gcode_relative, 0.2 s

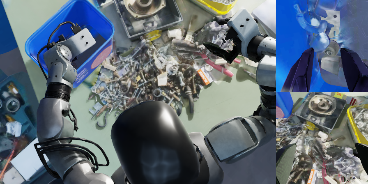R 241 -274 203, 74 33 -59, 37 -93 -5, 82. L 421 86 53, 41 -19 -89, -91 -15 -39, 35. Camera 38 43 1016, 18 -9 -98, -42 -91 0

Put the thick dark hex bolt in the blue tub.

T1 G91 G1 X0.0 Y0.0 Z0.0 A0.0 B0.0 C0.0 S81.8
T2 G91 G1 X-0.5 Y-0.6 Z19.8 A0.0 B0.0 C0.0 S35.8
